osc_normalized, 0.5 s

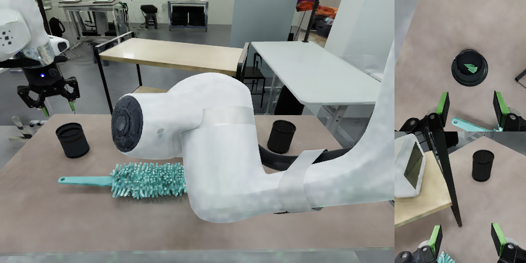R 358 -101 330, 63 -51 -58, -62 -78 0, 74. L 502 386 324, 19 10 -98, 49 -87 0, 65. Camera -74 -9 674, 80 -3 -60, -3 -100 2

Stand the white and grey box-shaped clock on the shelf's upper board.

[0.138, 0.296, -0.002, -0.104, -0.136, 0.014, -0.71, 0.000, 0.000, 0.000, 0.000, 0.000, 0.000, -0.51]
